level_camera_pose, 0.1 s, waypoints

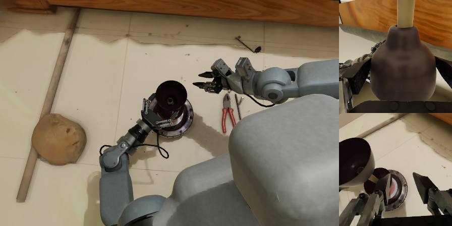R 100 1078 398, -69 66 29, 54 20 82, 41. L 3 1090 333, 67 -10 73, -74 1 68, 93. Camera 1364, 0 97 25, 100 0 0
R525770349431566529554520582041 L501772333567490573426501568093

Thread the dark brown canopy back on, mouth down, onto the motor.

R525781343422555529545518587062 L501761333568490573427501568078
